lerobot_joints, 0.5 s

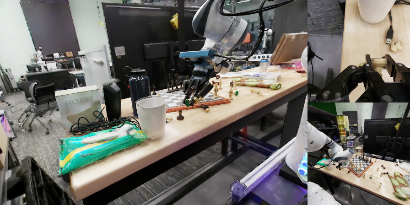R joints -5 -24 17 -161 60 127 56, 334 189 79, -3 63 -78, 100 3 -2, 30. Camera -70 582 273, 82 -48 -31, -53 -84 -9
{"j1.pos": -4.9, "j2.pos": -23.6, "j3.pos": 17.2, "j4.pos": -161.0, "j5.pos": 60.3, "j6.pos": 126.9, "j7.pos": 56.3, "grip.pos": 35}

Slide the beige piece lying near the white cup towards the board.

{"j1.pos": -5.3, "j2.pos": -17.9, "j3.pos": 16.3, "j4.pos": -162.8, "j5.pos": 59.9, "j6.pos": 127.4, "j7.pos": 43.0, "grip.pos": 0}
